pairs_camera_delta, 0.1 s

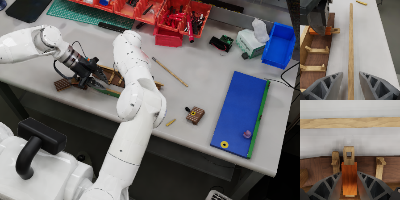R -48 -69 1368, 9 41 91, -94 -27 22, 18. L -189 -60 1335, 67 57 48, -35 80 -48, 21. Camera 1181, 0 -51 -86

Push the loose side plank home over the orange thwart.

R: grip=-18 | L: position x=+0 y=+0 z=+0 rotation rx=+0.0 ry=-0.1 rz=+0.0 grip=+1
